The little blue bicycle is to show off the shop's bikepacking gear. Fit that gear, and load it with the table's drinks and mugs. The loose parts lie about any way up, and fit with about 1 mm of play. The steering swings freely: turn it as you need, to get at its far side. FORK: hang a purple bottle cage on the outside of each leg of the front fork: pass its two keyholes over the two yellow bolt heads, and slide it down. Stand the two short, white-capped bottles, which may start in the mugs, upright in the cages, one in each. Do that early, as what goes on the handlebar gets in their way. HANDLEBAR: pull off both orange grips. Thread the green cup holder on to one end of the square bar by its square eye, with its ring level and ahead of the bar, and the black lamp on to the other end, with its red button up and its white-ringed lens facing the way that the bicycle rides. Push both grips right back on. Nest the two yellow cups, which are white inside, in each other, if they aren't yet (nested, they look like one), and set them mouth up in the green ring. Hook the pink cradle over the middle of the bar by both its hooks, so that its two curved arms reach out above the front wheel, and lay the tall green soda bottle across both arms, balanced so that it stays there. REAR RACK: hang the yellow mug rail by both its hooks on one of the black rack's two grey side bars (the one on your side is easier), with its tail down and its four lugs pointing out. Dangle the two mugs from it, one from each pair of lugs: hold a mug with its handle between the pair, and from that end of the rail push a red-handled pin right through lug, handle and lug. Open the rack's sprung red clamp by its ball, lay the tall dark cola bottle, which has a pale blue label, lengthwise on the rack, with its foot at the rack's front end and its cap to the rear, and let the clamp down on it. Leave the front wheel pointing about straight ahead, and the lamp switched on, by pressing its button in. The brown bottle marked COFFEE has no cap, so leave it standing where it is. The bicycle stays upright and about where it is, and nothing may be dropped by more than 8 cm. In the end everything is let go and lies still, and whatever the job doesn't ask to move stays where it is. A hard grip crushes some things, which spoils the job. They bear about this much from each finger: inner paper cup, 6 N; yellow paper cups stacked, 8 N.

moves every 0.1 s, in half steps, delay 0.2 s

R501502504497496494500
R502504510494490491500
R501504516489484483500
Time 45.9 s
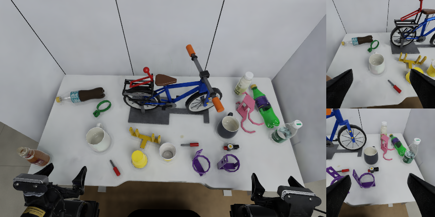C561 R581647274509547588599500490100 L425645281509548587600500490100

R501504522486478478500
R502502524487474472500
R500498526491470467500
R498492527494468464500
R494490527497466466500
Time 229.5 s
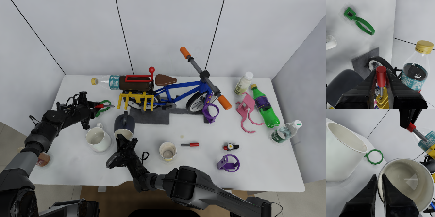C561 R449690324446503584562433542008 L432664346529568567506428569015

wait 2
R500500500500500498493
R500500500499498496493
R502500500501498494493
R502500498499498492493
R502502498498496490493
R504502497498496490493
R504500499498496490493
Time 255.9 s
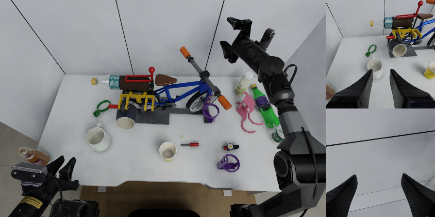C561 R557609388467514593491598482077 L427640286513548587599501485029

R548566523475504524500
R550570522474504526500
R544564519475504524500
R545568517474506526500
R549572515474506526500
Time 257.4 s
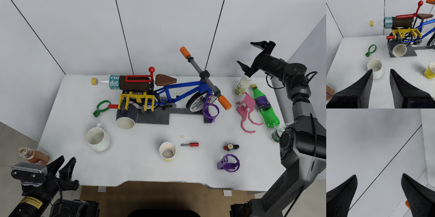C561 R587643393464540585443563447077 L427640286513548587599501485029

R541570493474508526500
R543574489472508529500
R537566488476506526500
R540572486476508526500
R542576483474508528500
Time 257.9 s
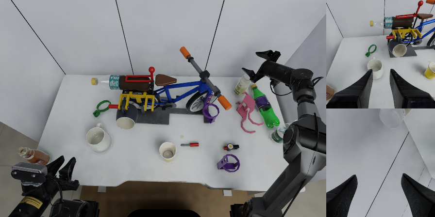C561 R597655391461546580431543442077 L427640286513548587599501485029

R534568485476508526500
R536572482474508528500
R535572480474508530500
R531566481478506526500
R525564482479506523500
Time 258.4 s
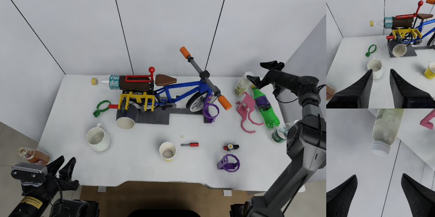C561 R605666388457551575423523441077 L427640286513548587599501485029

R520558487481506521500
R517554489483506521500
R511544490486504516500
R502538498490502512500
R495532507491502509500
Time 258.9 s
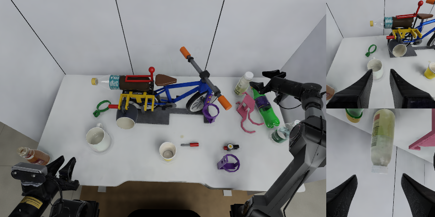C561 R610675385454553572419507442077 L427640286513548587599501485029

R491530509493502509500
R487530510493502507500
R487530510493502507500
R486528514495502507500
R488526514495502507500
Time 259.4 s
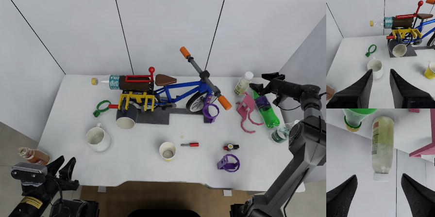C561 R610678386453553571418504443077 L427640286513548587599501485029

R491522509495502505500
R493518507495502505500
R493516505497502505500
R492516503497502505500
R492518503495502505500
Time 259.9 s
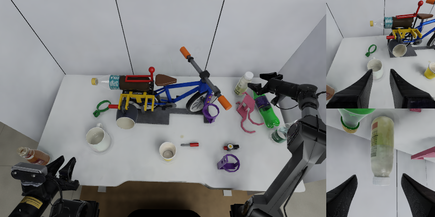C561 R609679387453553570418503443077 L427640286513548587599501485029

R492518503495502505500
R494516501497502505500
R498508500
R500504500
R500504498
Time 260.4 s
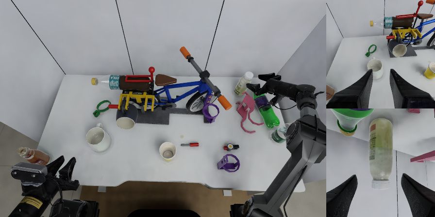C561 R608681388452553570418501443077 L427640286513548587599501485029

R500504498
R500504498
hold
hold
hold
hold
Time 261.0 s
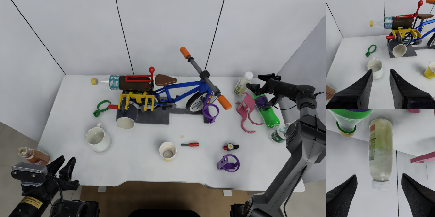C561 R608682388452553570418501443077 L427640286513548587599501485029

hold
R491508509496500499500
R481516519493500497500
R476520526493500497500
R476518528
R484512525
R493504517
R496502515
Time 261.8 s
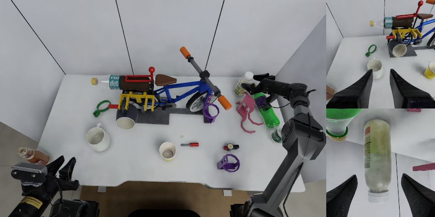C561 R604686392452556568417498444077 L427640286513548587599501485029

R496502513
R494502515
R492504515
R492504515
R494502515
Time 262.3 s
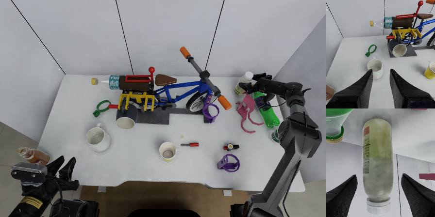C561 R602688394452556568417498444077 L427640286513548587599501485029

R498498510
R499494506
R501494504
R501492504
R501492504
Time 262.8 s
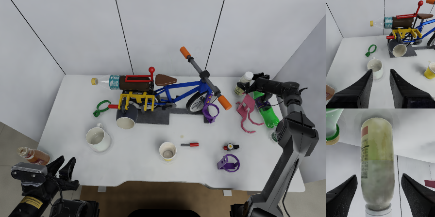C561 R601689395453556568417498444077 L427640286513548587599501485029

R501492504
R501494504502498498462
R500496502500498498462
R500498500500500500477
R500500498500500500488
R500500498500500500488
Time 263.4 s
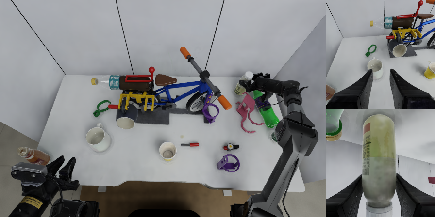C561 R602688396453556568417500444052 L427640286513548587599501485029

R500500498500500500488
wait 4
R500478500
R500454502
R498434500
R494416501
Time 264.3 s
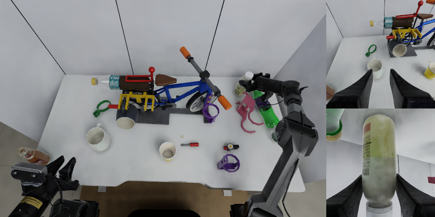C561 R602688396453557568417499444052 L427640286513548587599501485029

R486402498508498501490
R475398496510496502490
R460394488509494505490
R446396478507492507490
R436398466505490507490
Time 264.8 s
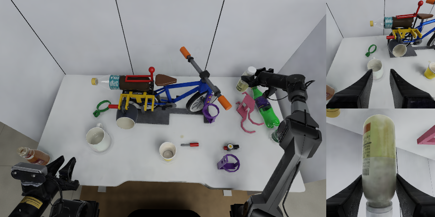C561 R599675394452556568418498443052 L427640286513548587599501485029

R430400456505490507490
R433404446507490505490
R434410438507490503490
R443422432508490501490
R451432431510490496490
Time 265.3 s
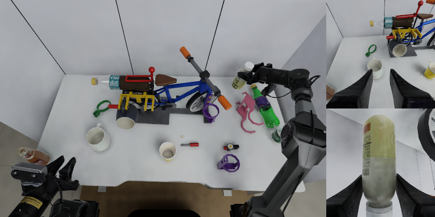C561 R587660385447555565421495439052 L427640286513548587599501485029

R468448450510492496490
R472458452509494494490
R473464444511494492490
R466478439512492488490
R460488441512492488490
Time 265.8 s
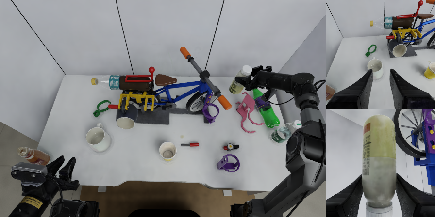C561 R580653373445555563424498435052 L427640286513548587599501485029

R450506453511490490490
R443518462507488495490
R458510478508492497490
R462502488506492501490
R462498490506492501490
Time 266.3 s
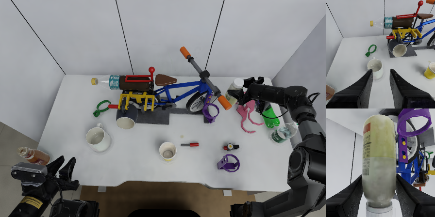C561 R571657360443557559430504429052 L427640286513548587599501485029

R460496490505492503490
R462494490505494503490
R467490493505494503490
R471488494505496503490
R471486494505496503490
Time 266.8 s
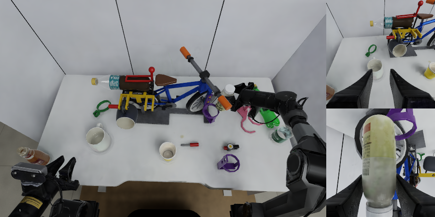C561 R562662356439557555434502425052 L427640286513548587599501485029

R471486494505496503490
R479484497505496503490
R482482499
R483482497505498503490
R481484495503496504490
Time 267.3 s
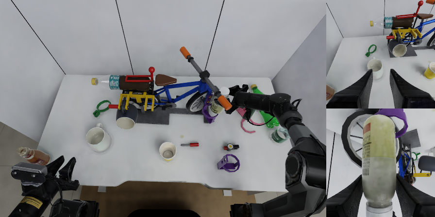C561 R558662354437557553436500423052 L427640286513548587599501485029

R481484497
R481482495505496503490
R479484495503496504490
R483484497
R488480500
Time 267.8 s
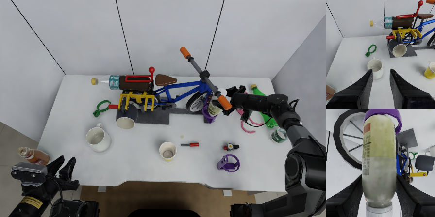C561 R554663352435557551438499421052 L427640286513548587599501485029

R492480501
R494480503
R497482505
R497482505
R497480505
R497482505
R499486504
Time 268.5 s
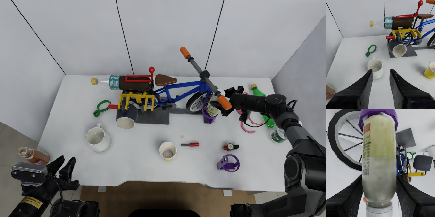C561 R553662352434556550439499421052 L427640286513548587599501485029

R499490504
R498492502
R498494500
hold
hold
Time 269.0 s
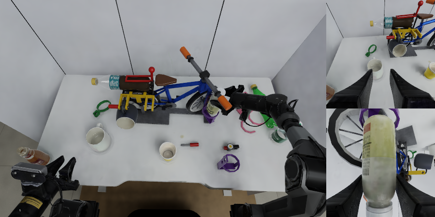C561 R553661352434555551439500421052 L427640286513548587599501485029

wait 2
R498506502
R497512505498500502490
R499512504
R501520504
R500526502
R500530502
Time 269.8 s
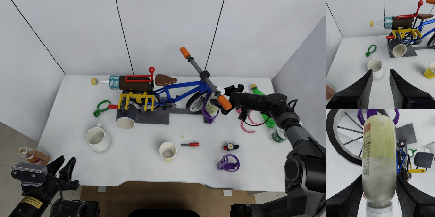C561 R552660353433554552438499421052 L427640286513548587599501485029

R502534500
R502538500
R502538498
R504538499
R504540499
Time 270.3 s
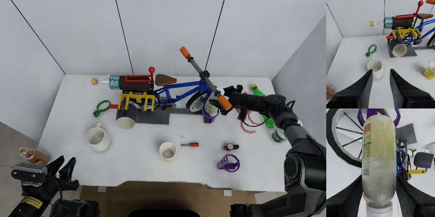C561 R552662353433553551439500421052 L427640286513548587599501485029

R504538499
R504538499
R504540497
R504538497
R504540497
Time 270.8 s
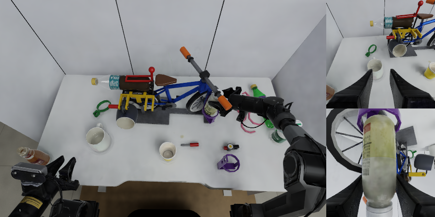C561 R552665353433553552439500421052 L427640286513548587599501485029

R504542497
R504540497
R504538497
R502538498
R502538498
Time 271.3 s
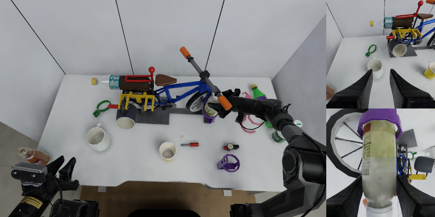C561 R552668353433553552439500421052 L427640286513548587599501485029

R504538497
R502540498
R502538498
R502538498
R501538496
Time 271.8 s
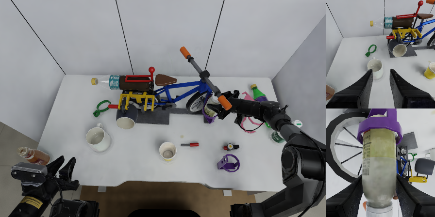C561 R552671353433553552439500421052 L427640286513548587599501485029

R501536496
R501538496
R501540496
R501538496
R501532496
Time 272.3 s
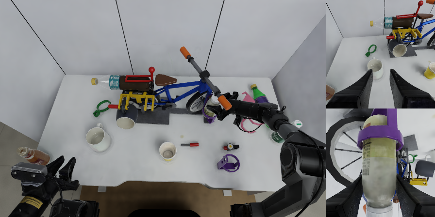C561 R552674354433553552439500421052 L427640286513548587599501485029

R501526494
R501524494
R501524494
R501520494
R501512496
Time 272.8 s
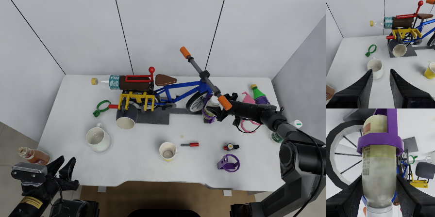C561 R552676354433553552439500421052 L427640286513548587599501485029

R502506498
hold
hold
R500502500500498500524
R500502500500498500524
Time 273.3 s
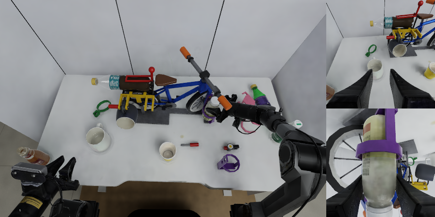C561 R552678353433554551439499421052 L427640286513548587599501485029

R500502500500498500516
hold
hold
hold
hold
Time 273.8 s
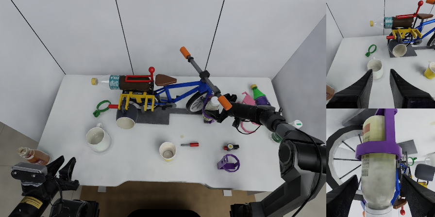C561 R552678353433554551439499421075 L427640286513548587599501485029

R515486490
R531474477500502500500
R545464467
R550458458
R533472466
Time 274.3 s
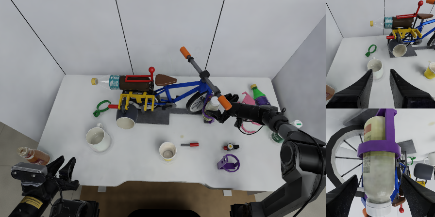C561 R555675351433554551439499421075 L427640286513548587599501485029

R515486479
R504496487
R502498490
R503498491
R503498491
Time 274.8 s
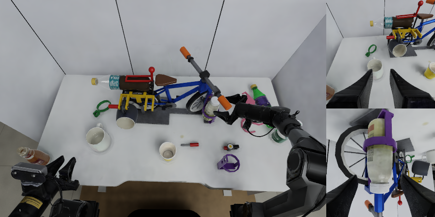C561 R559672348433554551439499421075 L427640286513548587599501485029

R501498494
hold
hold
hold
hold
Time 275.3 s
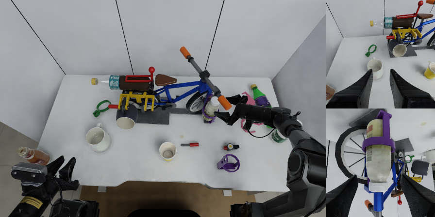C561 R559671347433554551439499421075 L427640286513548587599501485029

R506494499503498495500
R510486498509498491500
R514476496514496486500
R515468496517494481500
R519462493520490475500
R523456490522486472500
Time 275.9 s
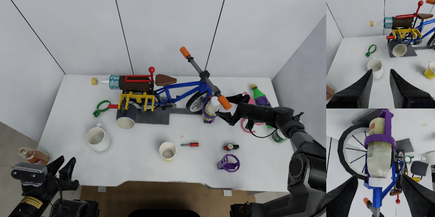C561 R561669346435555552440504420075 L427640286513548587599501485029

R524448488525484468460
R522440484527480465460
R521440480527478463460
R521440478526478461460
R521442478526480461473
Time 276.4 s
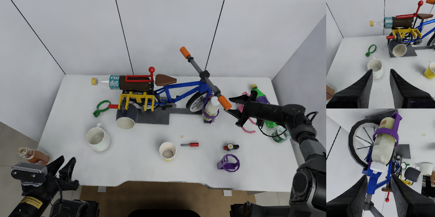C561 R565658342441560554453529416028 L427640286513548587599501485029

R521442478526480459492
R519442479526482459500
R517442479526482459500
R513440478526482459500
R509438478526482459500
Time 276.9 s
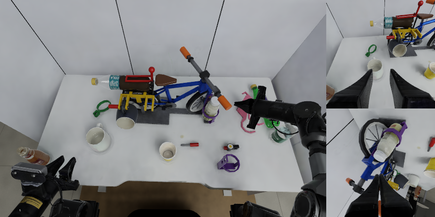C561 R569647336450565557475552418000 L427640286513548587599501485029

R501434480526480459500
R493432481526478459500
R483436484526476461500
R478440489525476466500
R477450497524476470500
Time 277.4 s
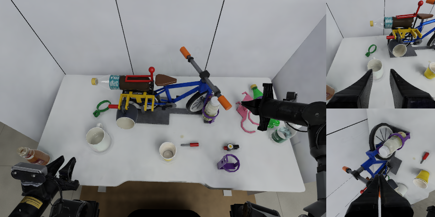C561 R569635331459568561502567426000 L427640286513548587599501485029

R476460504522478472500
R481476511518480475500
R486484516517484479500
R491490522518488483500
R494496525516490485500
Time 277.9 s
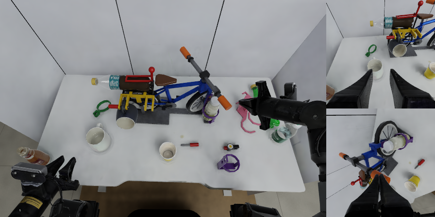C561 R564630329461569561523572434000 L427640286513548587599501485029

R494506527513494490500
R494516525509496493500
R496522525505498495500
R496526525505498495500
R496526525
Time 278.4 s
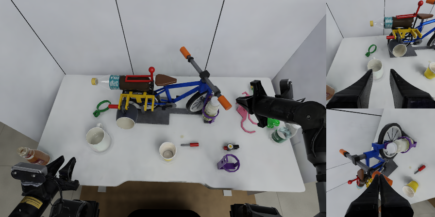C561 R563631332462567564530574440000 L427640286513548587599501485029

R494526525
R494524523
R494522523
R493516521
R493514521
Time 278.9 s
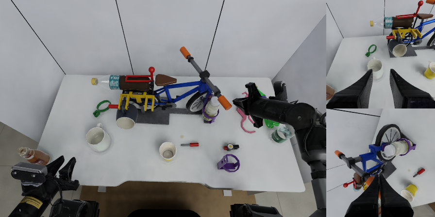C561 R562636334463568564531574440000 L427640286513548587599501485029

R493516521
R493518521
R495514519
R497508517
R496502515
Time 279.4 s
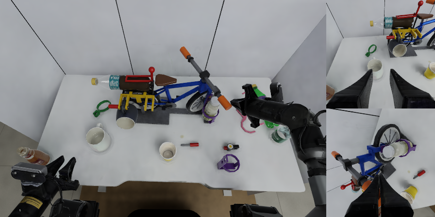C561 R562640335463567564531574440000 L427640286513548587599501485029

R496502515
R496502515
R496502515
R498500510
R499498506
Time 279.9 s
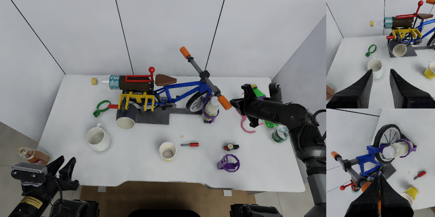C561 R562640336463567564532574441000 L427640286513548587599501485029

hold
hold
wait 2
R483498493
R467500485500496500500
R448502476500488500500
